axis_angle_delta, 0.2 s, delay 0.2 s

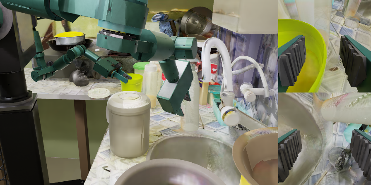R 568 -288 164, 45 44 -78, 59 50 63, 56. L 447 153 139, 72 -52 -45, -58 -82 1, 39. Camera 233 -1014 503, 22 91 -35, 97 -23 0

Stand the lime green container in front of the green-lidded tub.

right position: 0.0 0.0 0.0; gripper: 5.6
left position: 0.1 0.0 0.1; rotation: -0.49 -0.86 0.16 0.1; gripper: 0.0
